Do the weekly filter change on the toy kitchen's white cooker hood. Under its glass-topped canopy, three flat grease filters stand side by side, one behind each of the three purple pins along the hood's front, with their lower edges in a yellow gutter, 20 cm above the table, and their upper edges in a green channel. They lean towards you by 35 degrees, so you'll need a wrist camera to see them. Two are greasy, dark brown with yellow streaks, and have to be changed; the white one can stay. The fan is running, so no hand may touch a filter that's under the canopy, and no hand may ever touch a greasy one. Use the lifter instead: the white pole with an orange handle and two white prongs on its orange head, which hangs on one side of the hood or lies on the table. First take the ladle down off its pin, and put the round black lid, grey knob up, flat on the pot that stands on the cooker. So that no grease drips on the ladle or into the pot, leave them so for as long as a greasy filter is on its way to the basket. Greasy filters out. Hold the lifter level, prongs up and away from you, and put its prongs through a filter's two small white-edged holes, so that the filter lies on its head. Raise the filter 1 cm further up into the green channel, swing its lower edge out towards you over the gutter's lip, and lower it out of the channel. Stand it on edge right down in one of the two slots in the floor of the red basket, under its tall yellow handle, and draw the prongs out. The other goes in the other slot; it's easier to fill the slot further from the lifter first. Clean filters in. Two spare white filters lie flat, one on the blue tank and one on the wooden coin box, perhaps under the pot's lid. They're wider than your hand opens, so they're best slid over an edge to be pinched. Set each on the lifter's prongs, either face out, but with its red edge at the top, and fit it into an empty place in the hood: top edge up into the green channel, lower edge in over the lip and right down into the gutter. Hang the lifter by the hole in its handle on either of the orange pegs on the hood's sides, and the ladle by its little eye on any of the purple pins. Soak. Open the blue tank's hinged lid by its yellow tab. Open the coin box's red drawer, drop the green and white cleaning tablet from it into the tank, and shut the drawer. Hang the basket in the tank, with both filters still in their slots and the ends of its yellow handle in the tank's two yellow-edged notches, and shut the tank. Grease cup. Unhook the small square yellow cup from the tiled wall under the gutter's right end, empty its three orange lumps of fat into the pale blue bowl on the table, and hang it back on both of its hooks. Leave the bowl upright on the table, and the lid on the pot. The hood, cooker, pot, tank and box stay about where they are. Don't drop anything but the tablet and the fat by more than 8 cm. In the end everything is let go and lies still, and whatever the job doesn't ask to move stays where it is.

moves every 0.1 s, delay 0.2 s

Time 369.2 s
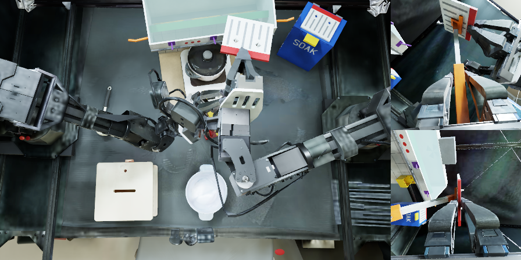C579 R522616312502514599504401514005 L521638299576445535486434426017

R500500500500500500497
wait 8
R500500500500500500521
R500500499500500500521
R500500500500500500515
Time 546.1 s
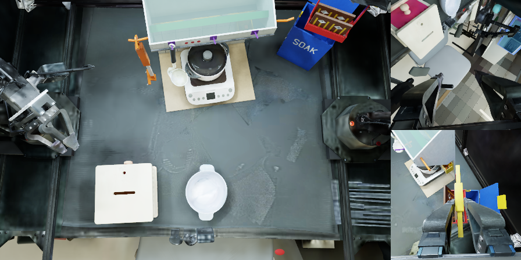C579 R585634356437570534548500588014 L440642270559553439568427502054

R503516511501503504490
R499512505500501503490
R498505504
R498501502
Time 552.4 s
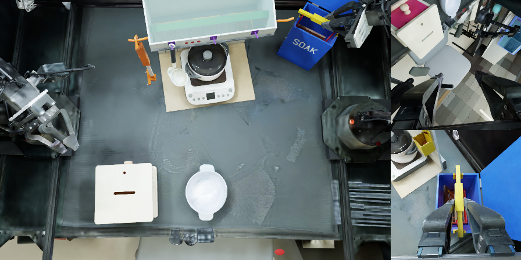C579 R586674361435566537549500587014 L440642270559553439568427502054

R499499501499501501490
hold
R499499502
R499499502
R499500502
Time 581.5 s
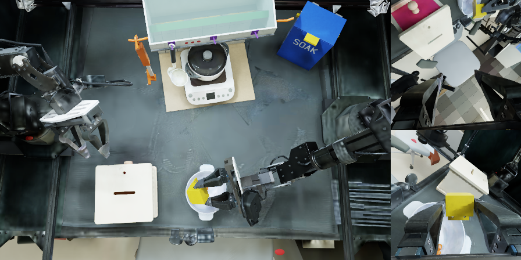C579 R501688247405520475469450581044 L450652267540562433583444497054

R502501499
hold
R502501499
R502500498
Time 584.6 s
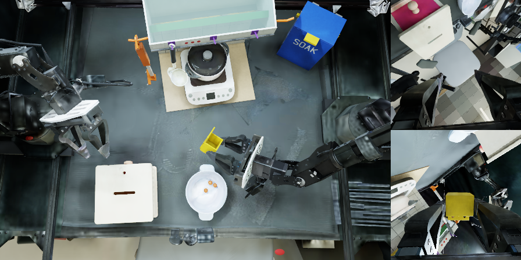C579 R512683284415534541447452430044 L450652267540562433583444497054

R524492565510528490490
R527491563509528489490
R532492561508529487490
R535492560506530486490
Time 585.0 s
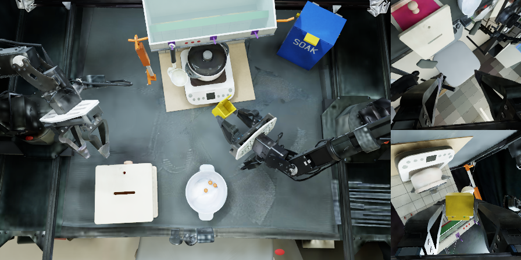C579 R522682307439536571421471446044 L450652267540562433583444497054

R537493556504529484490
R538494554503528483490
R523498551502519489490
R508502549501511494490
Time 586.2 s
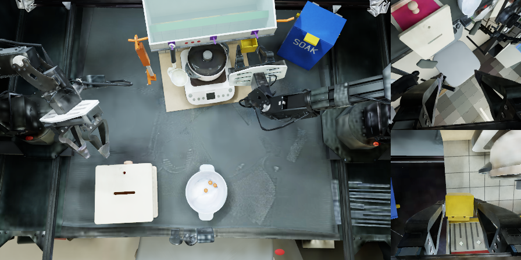C579 R537683353486539591401497486044 L450652267540562433583444497054

R494499517
R495498509
R498500503500499498490
R500501500
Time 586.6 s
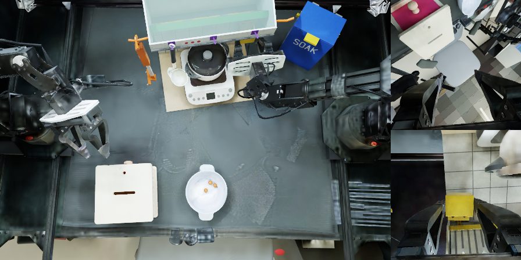C579 R537683358486539591401497486044 L450652267540562433583444497054

hold
hold
hold
hold
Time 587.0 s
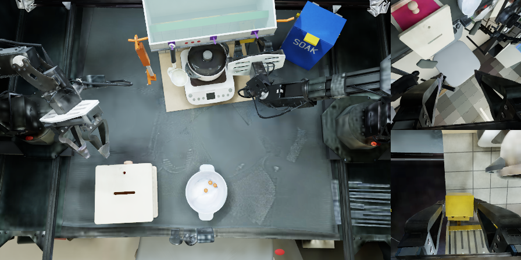C579 R537684358486540591401498486044 L450652267540562433583444497054

R498500504499501498490
R497500507498502497490
R496498507498502498490
R496498507
R497499507
R497499507
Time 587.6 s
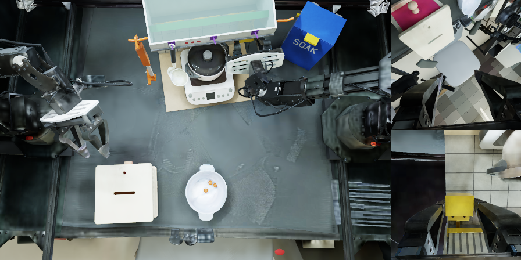C579 R536684359488542590401502486044 L450652267540562433583444497054

R497500506
R496499506
R496499506
R496499505
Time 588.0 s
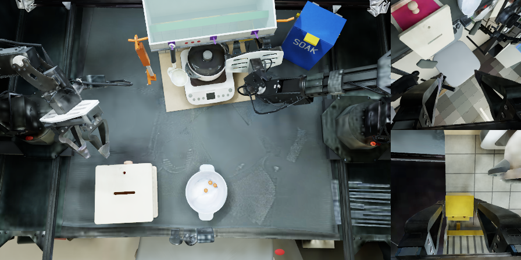C579 R536685361489542590401502487044 L450652267540562433583444497054

R497498504
R498499502
R500500501
hold
hold
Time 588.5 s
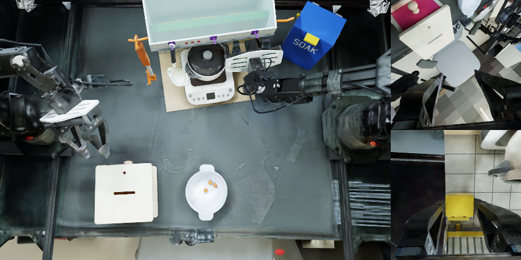C579 R536685361489542590401502487044 L450652267540562433583444497054

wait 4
R499501504
R498501507
R497501508500501500490
R497501510
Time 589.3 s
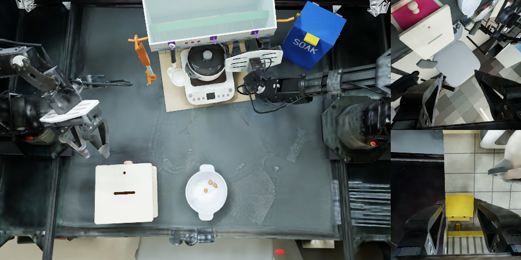C579 R536685361489542590401501487044 L450652267540562433583444497054

R496501510
R497501509
R496500504
R496498502
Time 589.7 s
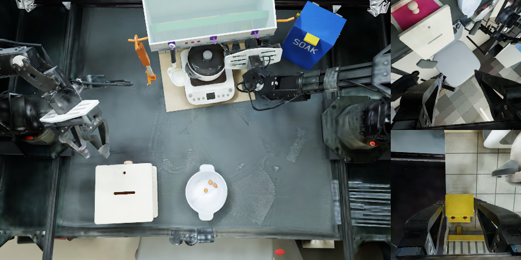C579 R536686364490542590401502488044 L450652267540562433583444497054

R498500500
R500500499500500500490
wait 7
R498498501498500500490
R497496504496501501490
R496497504495501501490
R497496505495501502490
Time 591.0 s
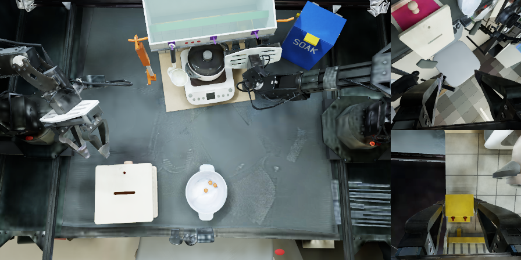C579 R536686364490543590401503488044 L450652267540562433583444497054

R496495504497500502521
R496494504498500502521
R496494504499500502518
R496493503
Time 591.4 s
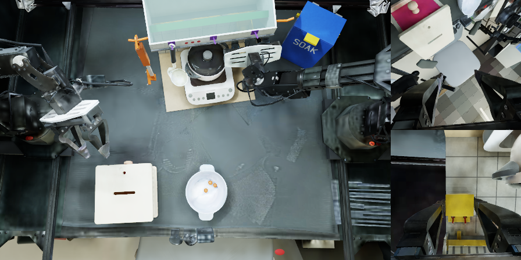C579 R536687364491547588401503488061 L450652267540562433583444497054

R496493502
R496492503501500503500
R496493502501500503500
R496493502
R496493503
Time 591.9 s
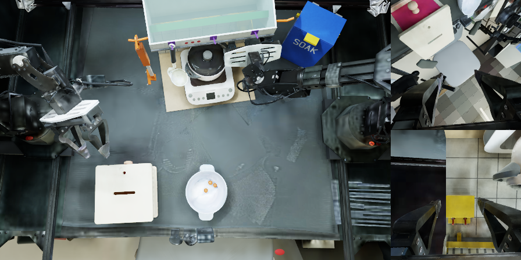C579 R536687365491548587401503488063 L450652267540562433583444497054

R500496493
R501498483500500501500
R502498477
R501497476
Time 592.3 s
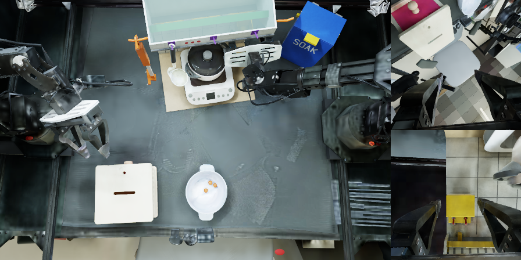C579 R537687363491547588401503489063 L450652267540562433583444497054

R502495474
R503493471
R504492464
R504490460
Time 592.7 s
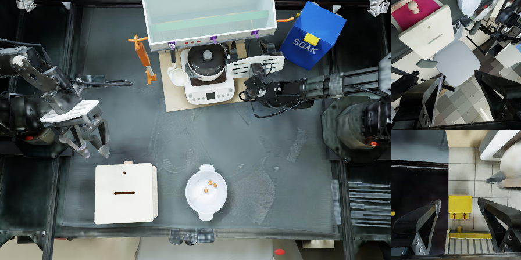C579 R538687354491548587401504488063 L450652267540562433583444497054

R502492472
R504493472
R506492468
R503493473
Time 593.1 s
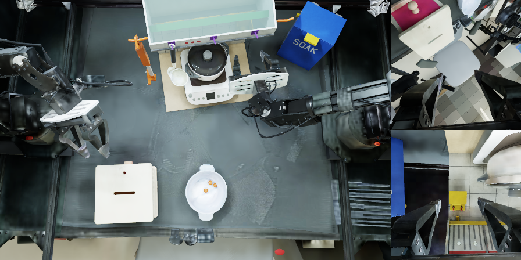C579 R540685343491548587401504488063 L450652267540562433583444497054

R500493473
R500492476499500503500
R498490475499500504500
R496491479499499504500
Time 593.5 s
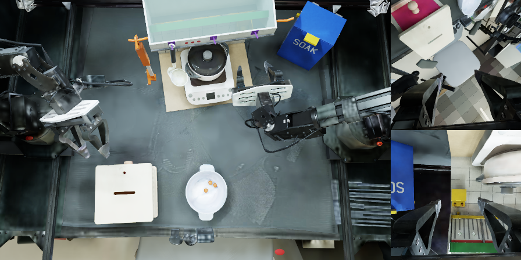C579 R541684334491548587401504488063 L450652267540562433583444497054

R497492483
R497493485
R498493486
R497494488499500503500
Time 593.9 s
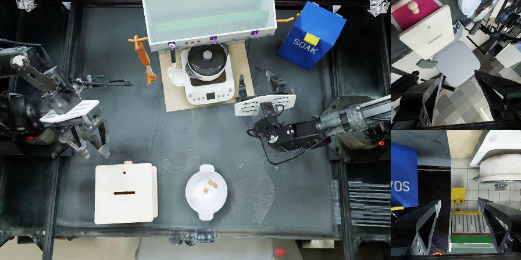C579 R542683328490548587401503487063 L450652267540562433583444497054

R497494490
R496494491
R496495493
R496495495
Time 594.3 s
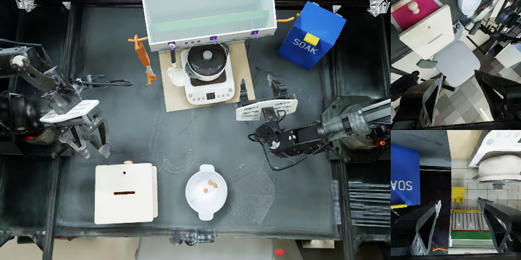C579 R542682325491548587401503488063 L450652267540562433583444497054

R497496498499500502500
R498498499
R499498501500500501500
R499498500
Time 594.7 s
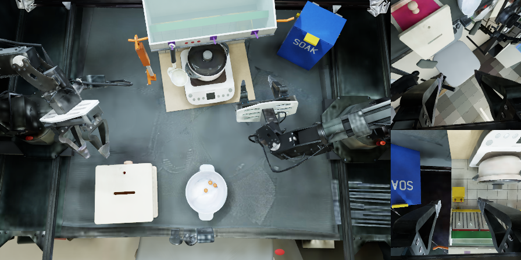C579 R542682325491548587401503488063 L450652267540562433583444497054

R499498500
R499498500
R499498500
R498498499
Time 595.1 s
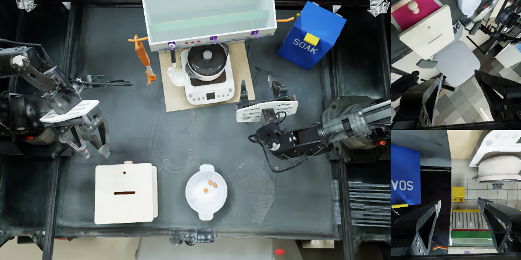C579 R542682325491548587401503488063 L450652267540562433583444497054

R499498500
R498498500
R499498500
R499498500
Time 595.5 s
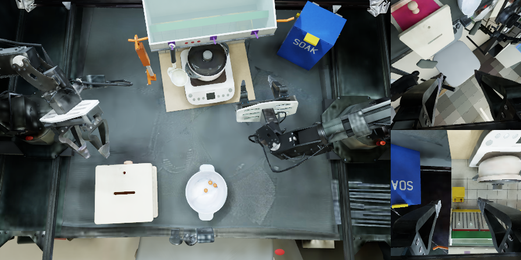C579 R542682325491548587401503488063 L450652267540562433583444497054

R499498500
R499498500
R499498500
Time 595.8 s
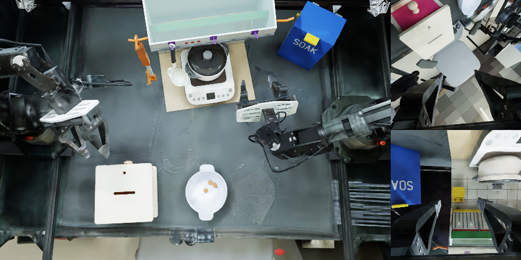C579 R542682325491548587401503488063 L450652267540562433583444497054

R499498500
R498498500
R498498500
R499498500
R498498500
R498498500
hold
R498498499
hold
hold
hold
R499498500
hold
R499498500
done
